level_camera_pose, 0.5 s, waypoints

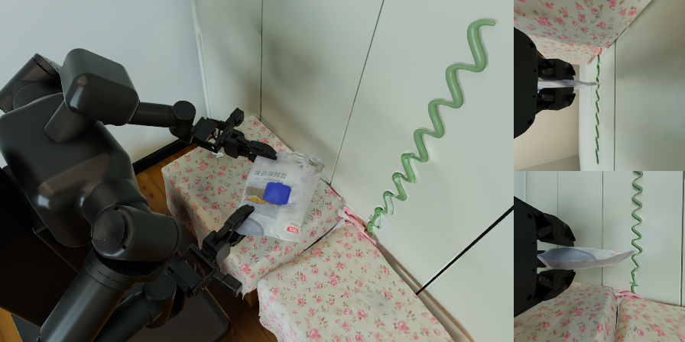R -15 960 515, 68 1 74, 1 100 -2, 47. L 49 976 717, 89 0 -45, 0 -100 0, 13. Camera 1174, 0 82 57, 100 0 0
R496740379568501574501600498047 L512744429589500455500400500013

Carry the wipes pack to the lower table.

R497739384578500562500600500037 L533744418583500444500400500000
